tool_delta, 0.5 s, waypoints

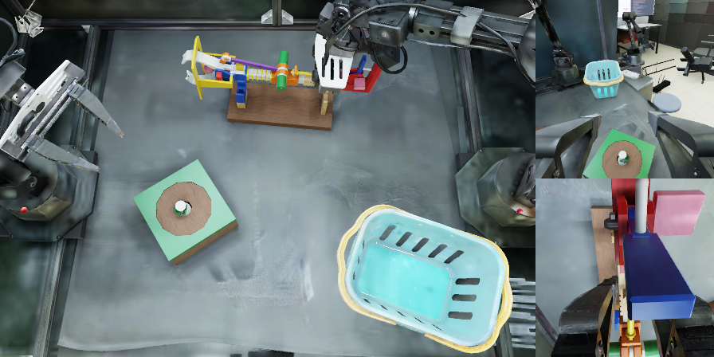R 90 735 449, -8 100 1, -8 0 -100, 19. L -241 560 236, 83 26 -50, -52 3 -85, 52. Camera 862, -2 95 32, 100 2 0

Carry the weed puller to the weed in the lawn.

R477519445524492462481 L499494501499501496501
